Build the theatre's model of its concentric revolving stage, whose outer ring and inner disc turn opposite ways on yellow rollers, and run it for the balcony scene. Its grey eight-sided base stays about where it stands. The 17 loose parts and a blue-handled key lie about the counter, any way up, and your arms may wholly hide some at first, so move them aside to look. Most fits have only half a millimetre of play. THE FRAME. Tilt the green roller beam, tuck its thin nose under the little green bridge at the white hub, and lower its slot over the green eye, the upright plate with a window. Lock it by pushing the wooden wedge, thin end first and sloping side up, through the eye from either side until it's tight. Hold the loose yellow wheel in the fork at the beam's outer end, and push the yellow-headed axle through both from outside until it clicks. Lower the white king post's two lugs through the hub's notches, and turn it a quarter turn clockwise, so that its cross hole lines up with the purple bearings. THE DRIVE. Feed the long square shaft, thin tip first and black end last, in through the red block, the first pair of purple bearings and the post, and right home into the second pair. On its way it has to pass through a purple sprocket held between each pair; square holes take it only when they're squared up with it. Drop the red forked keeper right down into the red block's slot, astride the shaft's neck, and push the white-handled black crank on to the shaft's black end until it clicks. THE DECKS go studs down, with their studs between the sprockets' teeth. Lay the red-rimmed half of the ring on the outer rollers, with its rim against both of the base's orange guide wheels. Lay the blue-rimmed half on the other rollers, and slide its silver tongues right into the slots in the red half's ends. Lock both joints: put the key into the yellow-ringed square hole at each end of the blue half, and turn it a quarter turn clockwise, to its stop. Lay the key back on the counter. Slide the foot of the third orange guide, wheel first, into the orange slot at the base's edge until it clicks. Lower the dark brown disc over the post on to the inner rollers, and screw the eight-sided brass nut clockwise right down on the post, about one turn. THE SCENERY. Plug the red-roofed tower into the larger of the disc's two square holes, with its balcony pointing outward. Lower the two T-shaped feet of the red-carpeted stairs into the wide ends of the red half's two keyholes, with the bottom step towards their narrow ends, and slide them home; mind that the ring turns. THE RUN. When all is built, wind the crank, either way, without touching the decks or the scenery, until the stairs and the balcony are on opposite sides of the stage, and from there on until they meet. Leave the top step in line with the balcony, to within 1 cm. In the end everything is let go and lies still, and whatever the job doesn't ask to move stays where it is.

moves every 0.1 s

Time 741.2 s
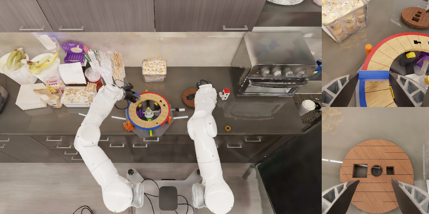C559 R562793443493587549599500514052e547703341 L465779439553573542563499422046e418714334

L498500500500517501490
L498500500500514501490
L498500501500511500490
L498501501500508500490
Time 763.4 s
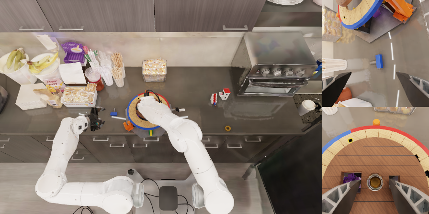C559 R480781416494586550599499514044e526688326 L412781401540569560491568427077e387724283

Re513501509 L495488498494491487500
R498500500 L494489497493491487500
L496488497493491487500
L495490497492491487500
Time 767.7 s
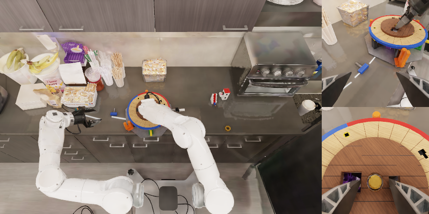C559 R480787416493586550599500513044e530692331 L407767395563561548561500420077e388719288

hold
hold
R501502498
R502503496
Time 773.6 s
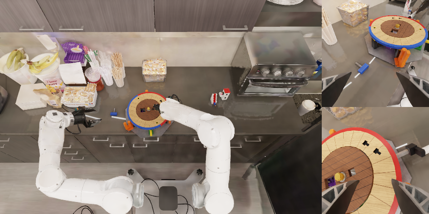C559 R506777407487587548592529472052e555674324 L407767395563561548561500420077e388719288

R534500494496515510500
R534500494496514510500
R535500493497514509500
R535499493497515509500e525494490
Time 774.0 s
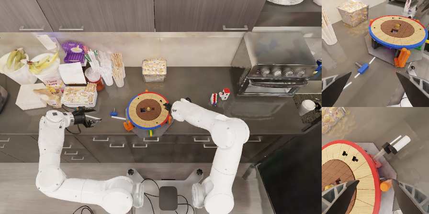C559 R519777404484587546578539452052e567673321 L407767395563561548561500420077e388719288

R535500493496514509500e525495489
R537500494496514509500
R526500496497510506500
R525500495497510506500
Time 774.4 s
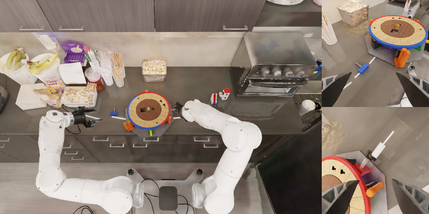C559 R531777402483588545566544439052e575672318 L407767395563561548561500420077e388719288

R531500493497512508500
R526500495498509506500
R525500495497509506500
R531500494496512508500e518500488
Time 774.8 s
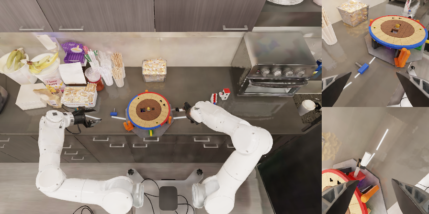C559 R542777399480588543549548427052e585672313 L407767395563561548561500420077e388719288

R525501495497509505500e512499490
R525501495497509505500
R531501493496512508500
R526501495497510506500
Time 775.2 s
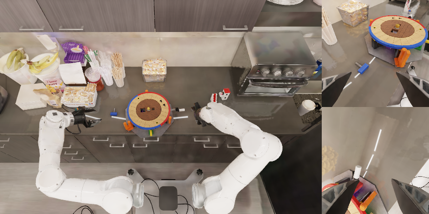C559 R553777397478588543533548419052e593673309 L407767395563561548561500420077e388719288

R524501495497509505500
R530501493496512507500
R525502495497509506500
R525502495497509506500
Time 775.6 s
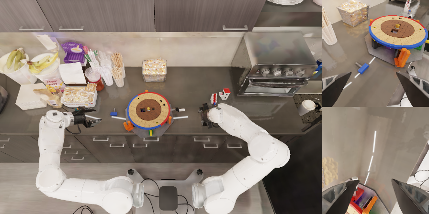C559 R563778395476588542518546413052e599675305 L407767395563561548561500420077e388719288

R531501494495512507500e512503489
R525501496496510505500e508502492
R526502496497510505500
R531504494495513508500
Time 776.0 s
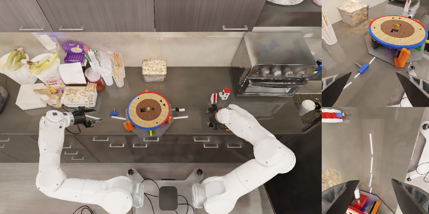C559 R574779392474588540500541409052e604677301 L407767395563561548561500420077e388719288

R524503496497509505500
R523503496497509505500
R529505494495512508500
R535508494494515509500
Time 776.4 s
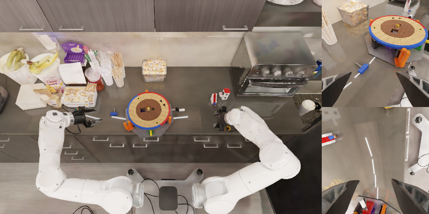C559 R585780390471588539481534408052e609681298 L407767395563561548561500420077e388719288

R534508494494515508500e509508495
R533509494494515508500e508507497
R534510494494514508500
R534513493494514508500
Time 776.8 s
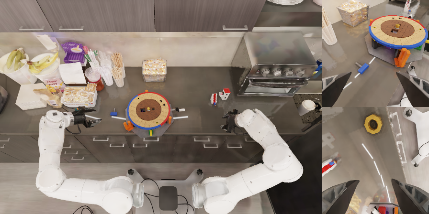C559 R598784388468587538458523412052e613685296 L407767395563561548561500420077e388719288

R534516493493515508500
R521511495495509505500
R519511496496508504500
R520512496496510505500
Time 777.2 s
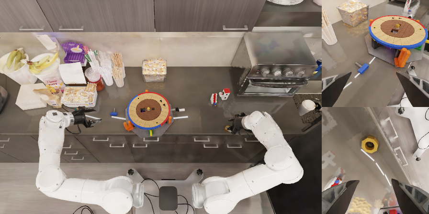C559 R608789386466587537444513418052e616689296 L407767395563561548561500420077e388719288

R522514495495510505500
R512508496497505503500
R510506498498504502500
R510507498498504502500
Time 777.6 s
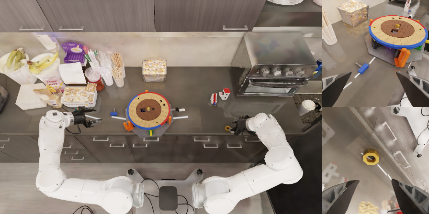C559 R613792385466587536437507423052e618693297 L407767395563561548561500420077e388719288

R511507497498504502500
R508505498498504502500
R507505498498504502500
R505504498498503502500
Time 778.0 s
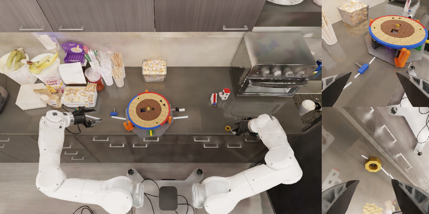C559 R617794384465587536432503426052e619695297 L407767395563561548561500420077e388719288

R506504499498502501500
R506504499499502501500
R505503499499502501500
R503502499
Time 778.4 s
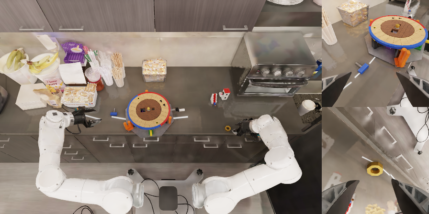C559 R619796384465587535430501428052e619696298 L407767395563561548561500420077e388719288

hold
hold
hold
R495510503
R492517507500500501500
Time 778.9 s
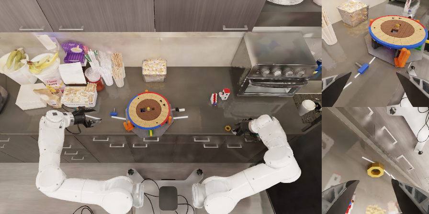C559 R618798385465587535430500428052e619697299 L407767395563561548561500420077e388719288

R492516506
R495513505500499501500
R495511505
R496509504
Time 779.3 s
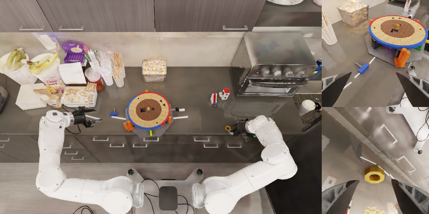C559 R615803386463586535431499428052e619700302 L407767395563561548561500420077e388719288

R497507504
R498505503
R498505503
R497505503
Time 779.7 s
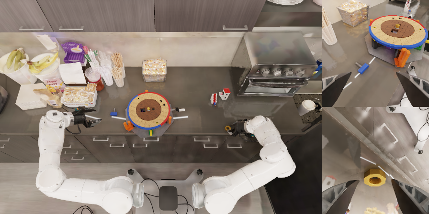C559 R614806388463586535431499428052e619702304 L407767395563561548561500420077e388719288

R497505503
R497504503
R499502502
hold
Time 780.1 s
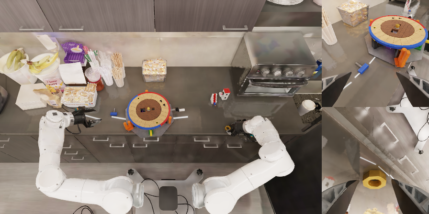C559 R614808388463586535431499428052e619702306 L407767395563561548561500420077e388719288

hold
hold
hold
R500500500501500500460
R500500500501500500460
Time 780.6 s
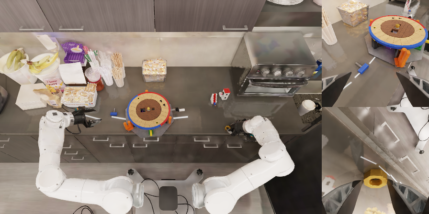C559 R614807389463586535431500428037e619702305 L407767395563561548561500420077e388719288

R500501499500500500463
R500501499500500500465
R500501499500500500465
R500501499500500500465
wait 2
R500485499
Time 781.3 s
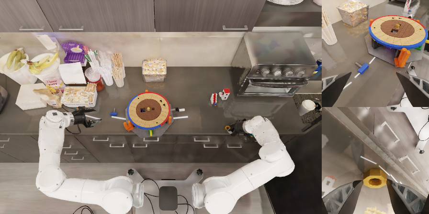C559 R614807388463586535431500428036e619702305 L407767395563561548561500420077e388719288

R500470499
R492461505501499500490
R484461506
R473460508501497499490
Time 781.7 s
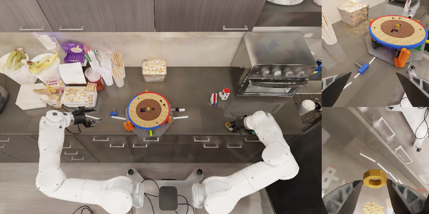C559 R609793389463586534432500427036e617695301 L407767395563561548561500420077e388719288

R465460509501496499490
R460463509500496500490
R458465510500496500490
R461472509501496500490e482480505
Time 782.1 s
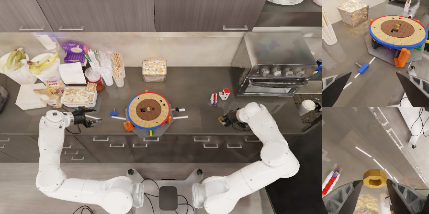C559 R594779392462587532435499424036e612686301 L407767395563561548561500420077e388719288

R464478509501497500490e483483506
R469483507500497499490
R467484508501497500490
R466485508501497500490
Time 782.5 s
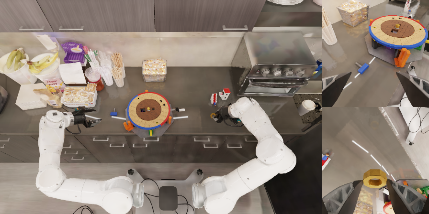C559 R581773395461587531438500422036e606681303 L407767395563561548561500420077e388719288

R466487507500497500490
R465490508500497500490
R464492508500497500490
R465493507500497500490
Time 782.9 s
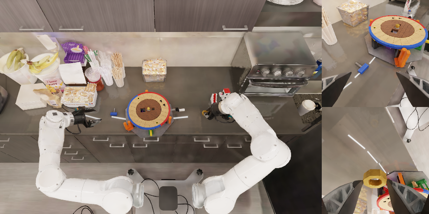C559 R567769398460587529440499420036e601679307 L407767395563561548561500420077e388719288

R464494507501497500490
R463495508501497500490
R463496507500497500490
R464496507500497500490
